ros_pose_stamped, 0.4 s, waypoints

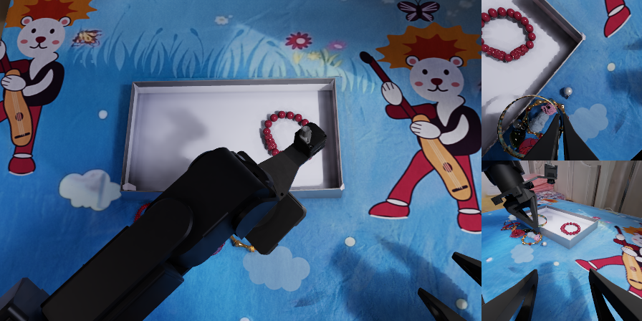R 428 -245 97, 69 70 -18, 71 -71 0, 55. L 511 -55 68, 23 -26 -94, -71 -70 2, 4. Camera 292 -60 681, 42 7 -90, 6 -100 -5
right_pose: {position: {x: 0.4283, y: -0.2451, z: 0.0968}, orientation: {x: -0.707, y: -0.296, z: -0.593, w: 0.245}}
right_gripper: {position: 0.0553}
left_pose: {position: {x: 0.5111, y: -0.0553, z: 0.0683}, orientation: {x: 0.909, y: -0.379, z: 0.158, w: 0.076}}
left_gripper: {position: 0.0039}

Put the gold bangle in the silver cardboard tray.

right_gripper: {position: 0.0567}
left_pose: {position: {x: 0.6002, y: 0.0634, z: 0.0711}, orientation: {x: 0.914, y: -0.358, z: 0.178, w: 0.069}}
left_gripper: {position: 0.0000}
